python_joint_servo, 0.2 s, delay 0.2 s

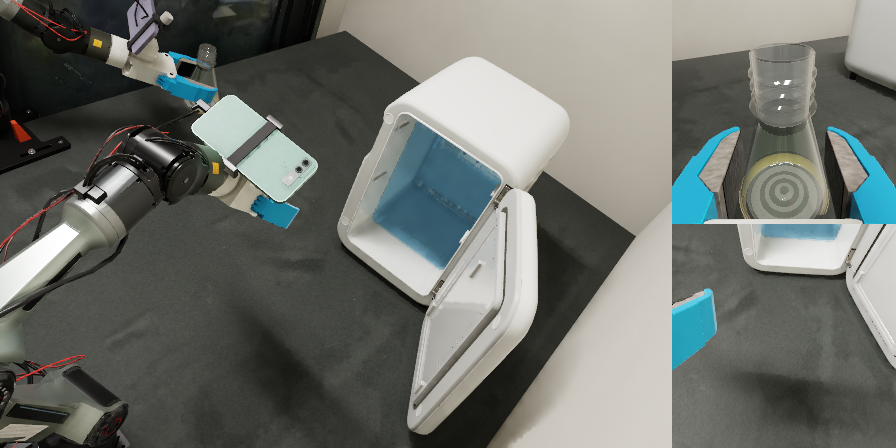R joints 12 58 -64 0 48 140, 302 -192 275, 64 31 -70, 43 -90 0, 102. L joints 58 65 -26 -7 -15 142, 414 270 143, 93 -19 -32, -19 -98 0, 70. Camera -57 -698 873, 52 49 -70, 83 -49 27
right.servo_j([0.216, 1.005, -1.122, 0.006, 0.845, 2.440])
right.gripper.move(0.102)
left.servo_j([1.013, 1.128, -0.453, -0.119, -0.270, 2.476])
left.gripper.move(0.070)

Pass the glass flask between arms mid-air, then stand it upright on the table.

right.servo_j([0.022, 0.921, -1.000, 0.013, 0.798, 2.422])
left.servo_j([1.128, 1.451, -0.326, -0.159, -0.731, 2.461])
left.gripper.move(0.057)
